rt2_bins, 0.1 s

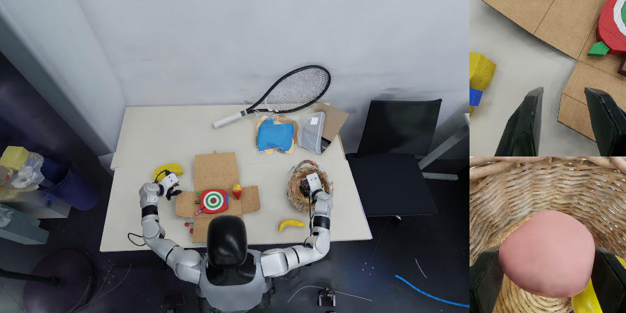R 352 -355 79, 74 14 -66, 26 -96 8, 58. L 371 227 73, 37 -58 -73, -87 -49 -4, 32. Camera -118 -13 1174, 50 -2 -86, -5 -100 -1

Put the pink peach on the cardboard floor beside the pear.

0 126 131 136 129 121 132 125 131 132 129 127 127 137 155
